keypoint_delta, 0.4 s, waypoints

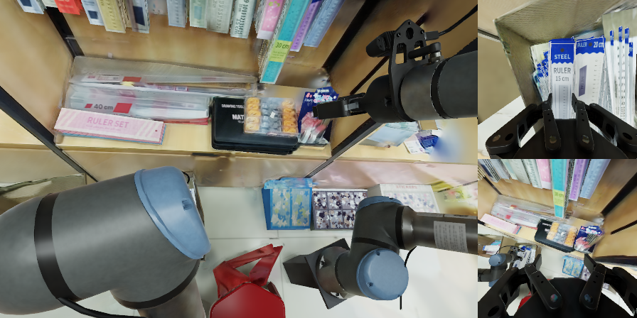R 266 383 292, -18 88 44, 94 2 35, 88. L -139 957 146, -14 99 0, 99 14 5, 42. Camera 1159, 17 91 39, 98 -18 0

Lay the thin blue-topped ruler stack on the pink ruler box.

L486353510482499510520503474
